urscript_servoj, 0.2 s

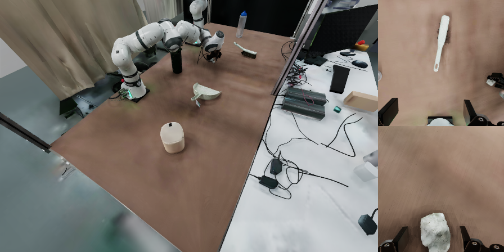R joints 41 68 29 -63 0 137 -82, 333 217 22, -29 39 -87, 73 68 7, 72. L joints 0 4 -2 -84 0 79 0, 534 513 482, -13 0 -99, -4 -100 0, 88. Camera 887 -1142 830, -33 51 -79, 86 51 -3
servoj([0.7223, 1.1949, 0.5082, -1.1079, -0.0076, 2.3938, -1.4256]) # right
rq_move(48) # right
servoj([-0.0054, 0.0711, -0.0387, -1.4614, 0.0046, 1.3862, 0.0037]) # left
rq_move(0) # left

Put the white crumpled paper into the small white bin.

servoj([0.7256, 1.1889, 0.5008, -1.1185, -0.0068, 2.4137, -1.4112]) # right
